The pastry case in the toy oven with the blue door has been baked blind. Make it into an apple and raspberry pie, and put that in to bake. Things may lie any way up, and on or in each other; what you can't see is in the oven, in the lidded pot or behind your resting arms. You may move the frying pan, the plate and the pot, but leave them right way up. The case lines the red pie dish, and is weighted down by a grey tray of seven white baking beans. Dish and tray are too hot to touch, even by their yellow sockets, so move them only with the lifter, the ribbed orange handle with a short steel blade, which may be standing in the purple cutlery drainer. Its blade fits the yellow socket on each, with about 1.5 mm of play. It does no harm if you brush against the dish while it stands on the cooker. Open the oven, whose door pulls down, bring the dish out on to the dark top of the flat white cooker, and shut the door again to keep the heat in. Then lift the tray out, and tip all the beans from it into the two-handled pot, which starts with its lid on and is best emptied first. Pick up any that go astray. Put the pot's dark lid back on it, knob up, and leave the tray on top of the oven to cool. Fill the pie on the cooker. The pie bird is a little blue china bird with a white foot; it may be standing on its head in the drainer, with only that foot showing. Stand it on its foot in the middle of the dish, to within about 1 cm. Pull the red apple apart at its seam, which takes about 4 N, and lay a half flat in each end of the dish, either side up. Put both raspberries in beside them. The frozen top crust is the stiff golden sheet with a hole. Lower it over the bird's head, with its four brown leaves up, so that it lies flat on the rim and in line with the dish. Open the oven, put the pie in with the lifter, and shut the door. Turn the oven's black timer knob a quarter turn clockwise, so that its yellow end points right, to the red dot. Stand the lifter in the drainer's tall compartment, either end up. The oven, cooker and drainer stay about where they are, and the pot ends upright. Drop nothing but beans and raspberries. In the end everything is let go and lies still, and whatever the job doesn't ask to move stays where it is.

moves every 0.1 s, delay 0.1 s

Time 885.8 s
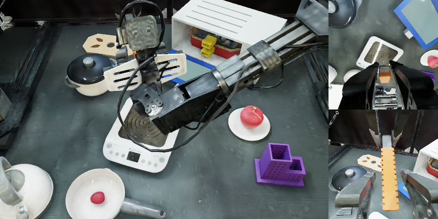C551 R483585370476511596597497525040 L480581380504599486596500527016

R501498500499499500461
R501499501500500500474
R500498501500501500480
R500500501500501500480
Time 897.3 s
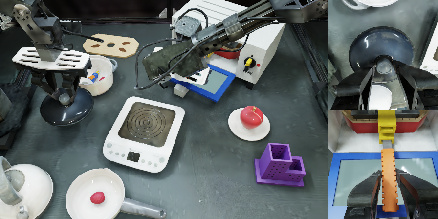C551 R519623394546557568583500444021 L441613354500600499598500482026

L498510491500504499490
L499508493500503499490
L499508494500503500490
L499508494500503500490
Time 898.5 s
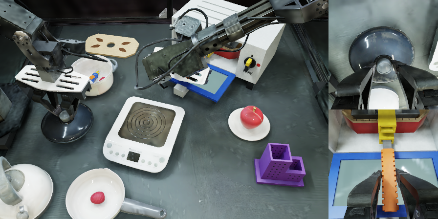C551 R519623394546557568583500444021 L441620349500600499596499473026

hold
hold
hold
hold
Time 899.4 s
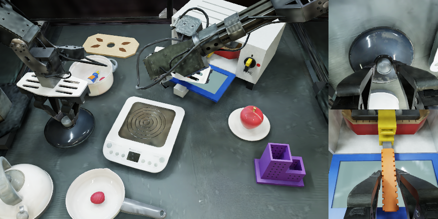C551 R520622395546557568583499444021 L441625348507600497596493473026

R507501513 L500515501
R504500509 L500509502
R503500506 L500504502
R501500504 L500501502
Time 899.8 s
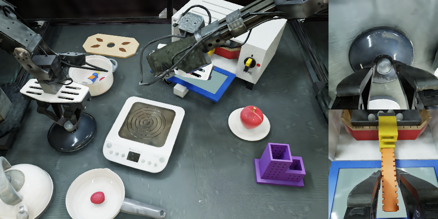C551 R521623397547556568583499444021 L441629348508600496596491473026

R501500504
R501495504502501499490 L500501502500500500520
R501489503504502497490 L500500501500500500520
R494488495505501497490 L500500501500500500515
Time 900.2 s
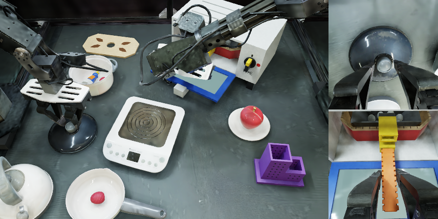C551 R522622398548555569583499444021 L441629348508600496596491472036

R487489485504500498490
R480495474503499498490
R476499465
R481503473
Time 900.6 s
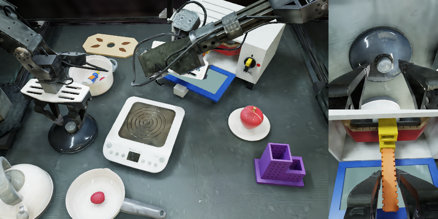C551 R518617393549552570582500442021 L441629348508600496596491473045

R482503473
R480504472
R484504477
R482504472 L499491500
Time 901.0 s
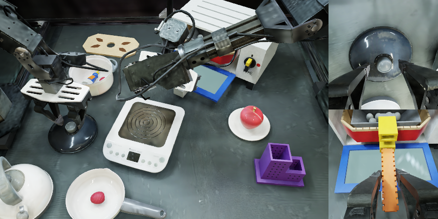C551 R512616384549551570582500443021 L441629348508600496596491472045

R479503469 L499482500
R483503475 L502482500
R485503472500497500490 L508476508500500498500
R485503469500495500490 L513470517501500496500
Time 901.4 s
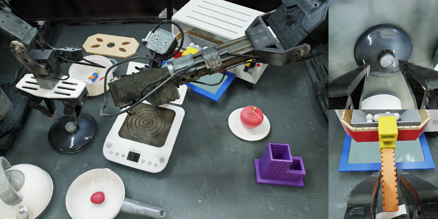C551 R506616375549551570582499443021 L440625349507600496596493472045

R487503473501495499490 L512473517501499496500
R490504473501491499490 L512479523502499497484
R493503474501489500490 L514482530503500497484
R494503474501487500490 L515482537504499497491
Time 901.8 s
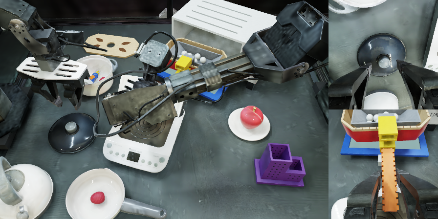C551 R502616366544552574586499449021 L442618356509600498595491472034

R496500474501486500490 L514485540504500500500
R496497475501486501490 L512489541504501503500
R496493476500486502490 L510492541504501504500
R496493477500486502490 L508497541502502506500
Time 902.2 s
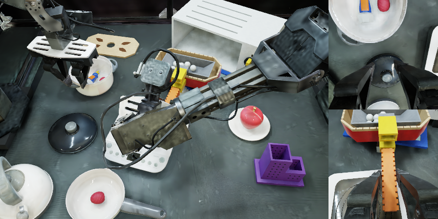C551 R501619357533551580593498463021 L445615369506600502595495470030

R496493476500485502490 L507501542501503508500
R496494476500486502490 L506503540501503509500
R496494472500483502490 L506504534500503508500
R496493469500481502490 L505505528500503507500
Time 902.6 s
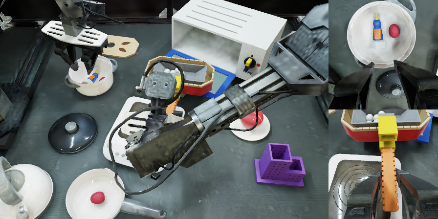C551 R501618349519552584598498479021 L445616383495600503594506466030

R495493465500479502490 L505502518500502503500
R495493463500479502490 L505498510
R495493464500479502490 L506496504
R495494466500480502490 L506496502
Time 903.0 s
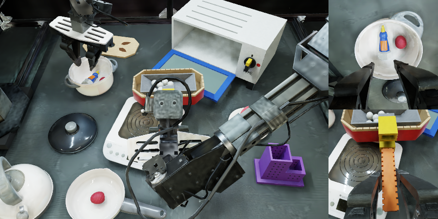C551 R500618338499552585600499502021 L445618388489599502593511464030

R496494476500486502490 L506496502
R496494480500488502490 L506495502
R496494481500488502490 L504497502
R496493482500488502490 L503497501
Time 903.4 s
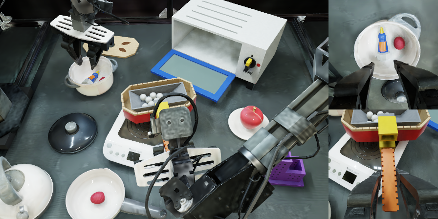C551 R499618329484552584598500519021 L446618389490599503593510464030

R497494482500490501490 L502498500
R497493484500492502490 L500499500
R497494487500493502490
R497493488500493502490
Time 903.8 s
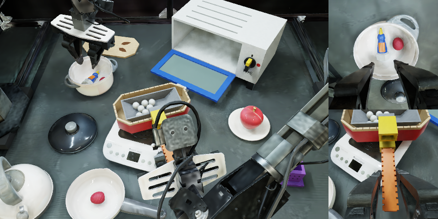C551 R499618324476553582596500529021 L447617389491600503593510464030

R497494489500493501490
R497493489500493502490
R497494488500494502490
R498494492500496502490
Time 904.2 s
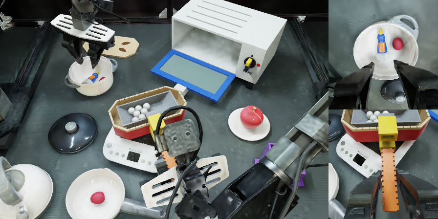C551 R498618321470553580594500535021 L447617389491600503593509464030

R498494495500497501490
R498494497
R498494497
R498494497
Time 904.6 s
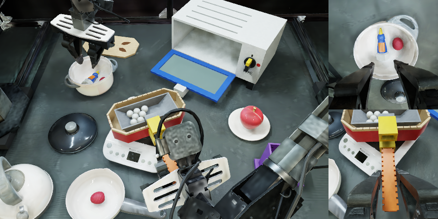C551 R498618320469553579593500537021 L447617389491600503593509464030

R498494498
R499495498
R499497498
R500499498
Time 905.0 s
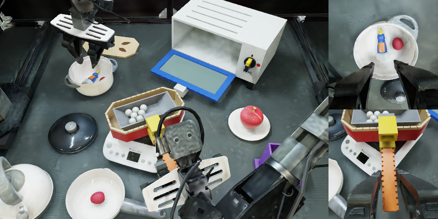C551 R498616320468553579593501538021 L447617389491600503593509464030

hold
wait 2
R500505500 L499506502498499497500
R500508500501501501490 L497512505497498494500
R501513501 L496519507497497493500
